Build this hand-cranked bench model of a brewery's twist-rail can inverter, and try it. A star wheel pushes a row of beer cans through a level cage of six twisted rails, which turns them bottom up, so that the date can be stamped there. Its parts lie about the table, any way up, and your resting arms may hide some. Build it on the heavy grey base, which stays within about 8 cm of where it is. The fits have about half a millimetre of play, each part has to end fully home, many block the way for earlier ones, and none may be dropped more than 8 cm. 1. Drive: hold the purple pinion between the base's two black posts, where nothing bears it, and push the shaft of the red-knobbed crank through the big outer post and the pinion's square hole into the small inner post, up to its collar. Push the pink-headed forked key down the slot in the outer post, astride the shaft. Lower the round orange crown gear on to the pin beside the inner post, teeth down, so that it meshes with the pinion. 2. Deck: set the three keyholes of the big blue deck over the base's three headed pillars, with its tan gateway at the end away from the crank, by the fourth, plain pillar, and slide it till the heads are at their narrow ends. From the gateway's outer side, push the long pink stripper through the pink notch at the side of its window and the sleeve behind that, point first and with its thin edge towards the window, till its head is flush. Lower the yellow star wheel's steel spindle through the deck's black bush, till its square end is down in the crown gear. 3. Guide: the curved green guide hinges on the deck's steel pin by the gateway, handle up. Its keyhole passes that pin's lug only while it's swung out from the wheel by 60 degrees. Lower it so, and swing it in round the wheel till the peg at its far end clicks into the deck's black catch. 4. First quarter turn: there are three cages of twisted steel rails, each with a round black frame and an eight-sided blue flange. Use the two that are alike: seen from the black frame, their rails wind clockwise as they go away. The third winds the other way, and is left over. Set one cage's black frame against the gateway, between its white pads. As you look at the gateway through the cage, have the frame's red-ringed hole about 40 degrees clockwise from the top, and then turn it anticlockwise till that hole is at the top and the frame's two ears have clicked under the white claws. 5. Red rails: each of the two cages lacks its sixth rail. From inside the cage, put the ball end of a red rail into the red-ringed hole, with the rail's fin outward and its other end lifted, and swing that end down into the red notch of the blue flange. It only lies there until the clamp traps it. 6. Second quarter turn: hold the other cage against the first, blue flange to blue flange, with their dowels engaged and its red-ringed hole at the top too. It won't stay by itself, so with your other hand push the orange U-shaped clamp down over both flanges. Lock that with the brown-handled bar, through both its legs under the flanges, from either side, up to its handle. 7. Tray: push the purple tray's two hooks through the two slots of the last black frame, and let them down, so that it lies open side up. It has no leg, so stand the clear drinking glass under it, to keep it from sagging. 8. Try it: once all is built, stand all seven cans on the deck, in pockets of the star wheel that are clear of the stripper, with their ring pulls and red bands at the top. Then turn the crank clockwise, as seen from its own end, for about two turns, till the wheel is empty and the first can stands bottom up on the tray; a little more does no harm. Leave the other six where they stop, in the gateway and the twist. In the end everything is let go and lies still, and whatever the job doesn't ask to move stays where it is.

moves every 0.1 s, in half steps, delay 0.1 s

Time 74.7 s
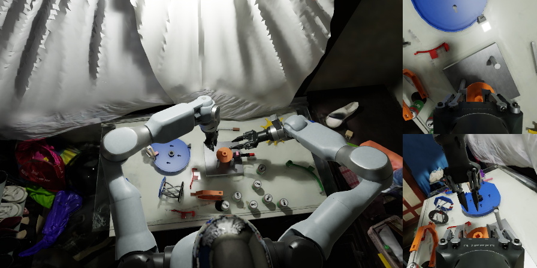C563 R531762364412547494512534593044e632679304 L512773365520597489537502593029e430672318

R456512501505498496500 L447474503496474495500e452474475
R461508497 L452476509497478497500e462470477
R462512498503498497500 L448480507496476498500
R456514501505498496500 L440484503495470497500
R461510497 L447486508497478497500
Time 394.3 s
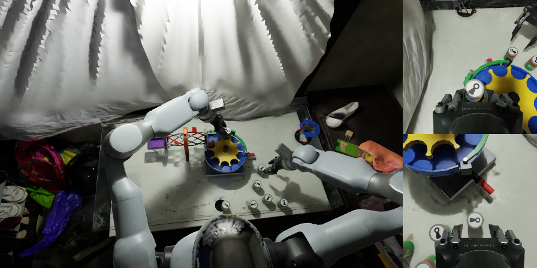C563 R575790346472593523565501576053e643661278 L533764383547588504506501400040e436667319

L498502494
L499504498
L499510498e504492499
L499514498e506494500
L497514500
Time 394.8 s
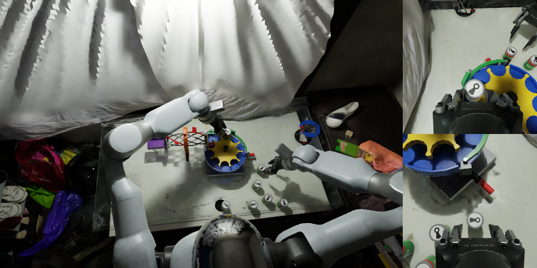C563 R575790346472593523565501576053e643661278 L533765382547588504506501400040e436666319

L500512500
L500516500
L499516498
L497514500
L500516500
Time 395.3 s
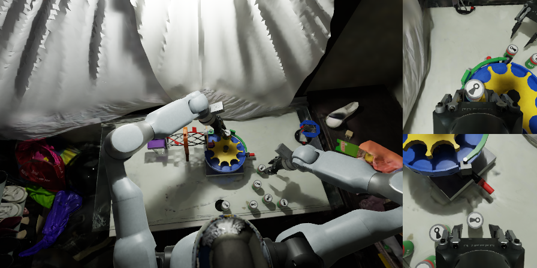C563 R575790346472593523565501576053e643661278 L533768383547588504506501400040e437667319

L499516498
L497516500
L497516500
L497516500
L497510500
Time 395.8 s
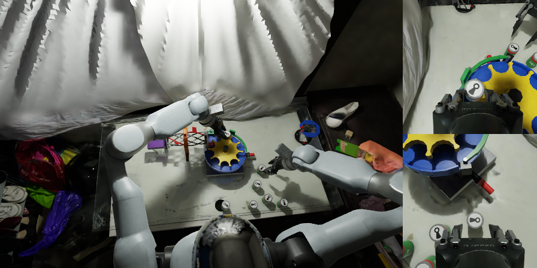C563 R575790346472593523565501576053e643661278 L533771382547588504506501400040e437669320

L498506501
L498506501
L497506500
L497504500
L497504500
L497504500
L497504500
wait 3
R494516505
R491530508502502499500
R491528505
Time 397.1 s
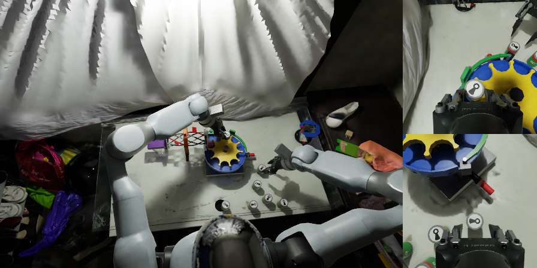C563 R575792347472593524565501576053e642661280 L532772383547588504506501400040e437669320

R491524502e479488534
R494520505e474484535
R500520500
R500518500
R497514503
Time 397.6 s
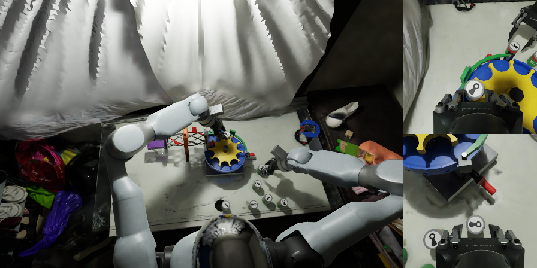C563 R573798348472593524565500576053e639660287 L532772383547588504506501400040e437669320

R495510504
R497506503
R497506503e490494513
R495510504e487496516
R500508500
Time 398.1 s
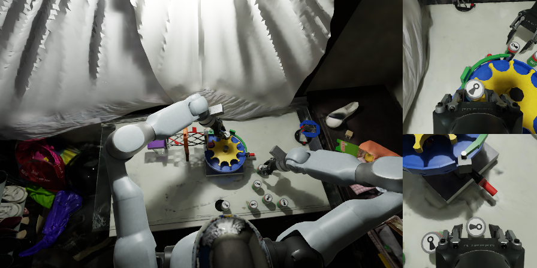C563 R572800349472593524565500576053e637661290 L532772383547588504506501400040e437669320

R502504499
R498500501501500502460
R498500501501500502460
R502500499500500500460
R502500499500500500461
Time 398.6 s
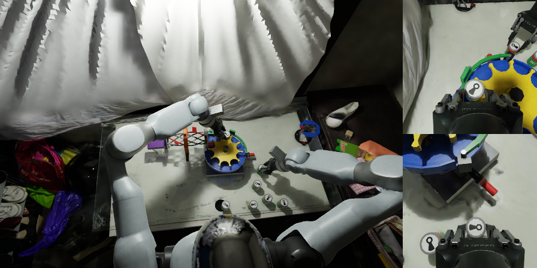C563 R572801349472593524565500576040e637661290 L532772383547588504506501400040e437669320

R502502499500500500461
R502502499500500500461
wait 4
R502472499 L500500500500500500514
R500442500 L500500500500500500506
R492422506 L497490500
R490420506 L496474501
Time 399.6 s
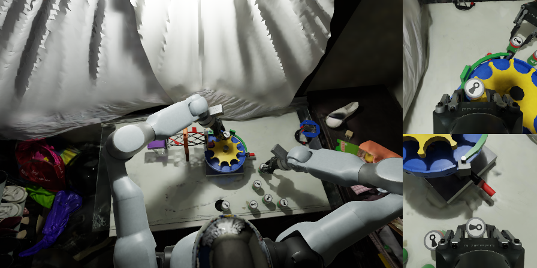C563 R573792349472593524565500576040e637656286 L532772382547588503506501400046e436669320

R490422506e485446470 L493464501
R492450506e477452491 L497474500
R497450505502496499490 L500476500
R496438501 L499472498
R492422509 L496464501
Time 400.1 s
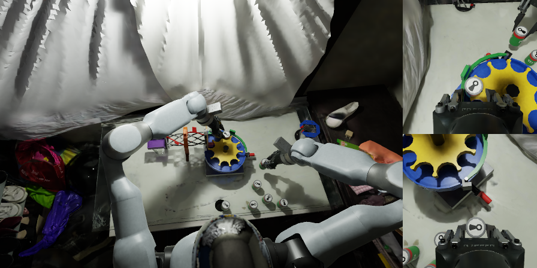C563 R571777350472593523565500576040e634646281 L529767382546589504506501400045e435666318

R494446505e467446486 L500472500
R480454517500496500490e451444510 L504486499
R474452525499492498490 L506492498
R465440540503492500490 L504492499
R478462527e458464512 L504492499
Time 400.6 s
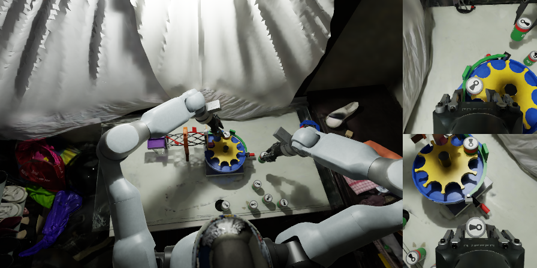C563 R566764354471593522562501579040e626636281 L529765382546589504506501400045e434665318

R467482533502494499490e446468532 L504492499
R460494539499492498490 L504492499
R446492551500488500490 L504492499e506486498
R463492537501492502490e456490537 L506492500e507486496
R458494538501492502490e453490537 L504494502
